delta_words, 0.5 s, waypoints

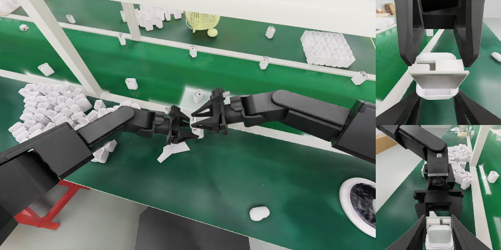R 21 427 262, -94 35 2, 2 -1 100, 34. L 24 497 263, 97 26 -1, -1 0 -100, 42. Base. Camera 593, 0 87 50, 100 0 0

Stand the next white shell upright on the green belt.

R left 1 down 4 away 2 tipaway 0 close 10 L close 13 B500500500
